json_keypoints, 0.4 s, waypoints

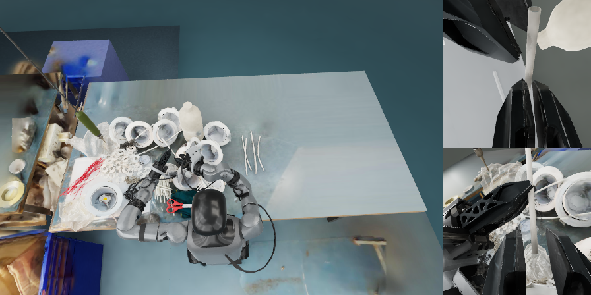R 306 150 223, 53 82 -22, 74 -58 -34, 20. L 334 187 239, 82 -52 25, 46 32 -83, 4. Camera -129 -23 1151, 46 -2 -89, -4 -100 0
{"right": {"points": [242.4, 51.7, 249.9, 291.5, 161.1, 229.7, 320.9, 138.3, 216.4]}, "left": {"points": [235.5, 249.5, 209.2, 339.1, 191.2, 229.1, 328.1, 183.4, 249.1]}}

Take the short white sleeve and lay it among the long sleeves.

{"right": {"points": [250.1, 61.8, 245.2, 301.3, 169.8, 224.2, 327.9, 149.0, 212.4]}, "left": {"points": [235.4, 249.5, 209.6, 338.2, 190.5, 231.0, 329.0, 184.0, 247.6]}}
